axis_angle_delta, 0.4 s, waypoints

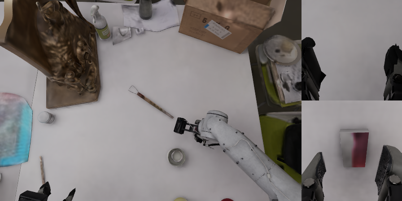R 524 -134 54, 1 0 -100, 94 -34 1, 66. L 329 418 242, 75 -16 -64, -22 -98 0, 80. Camera 461 99 940, 25 -1 -97, -3 -100 0

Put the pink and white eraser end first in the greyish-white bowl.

right position: 0.2 -0.4 -3.7; rotation: -0.50 -0.07 -0.87 0.1; gripper: 6.6
left position: 0.0 0.0 0.0; gripper: 8.0
